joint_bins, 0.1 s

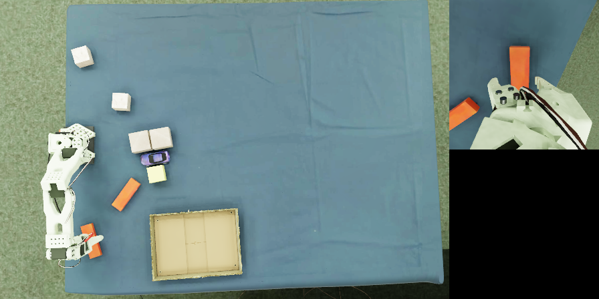R joints 89 36 -30 84 109, 12 -253 36, 0 -1 -100, -95 -30 1, 52. Camera 343 -103 1113, 3 8 -100, 100 -2 2

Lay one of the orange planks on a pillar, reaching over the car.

127 130 127 128 128 116
